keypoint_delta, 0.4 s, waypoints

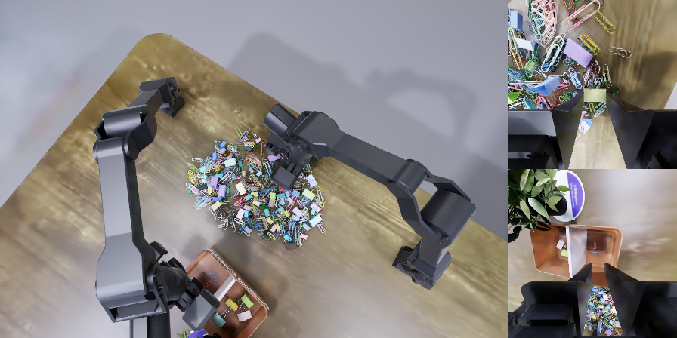R -140 630 -123, 14 97 -20, -77 23 59, 19. L 115 745 174, 1 100 0, 55 0 83, 29. Camera 772, 0 98 20, 100 0 0

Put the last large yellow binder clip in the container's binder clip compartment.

R500500500503499497497501503 L501443492497501495502500506
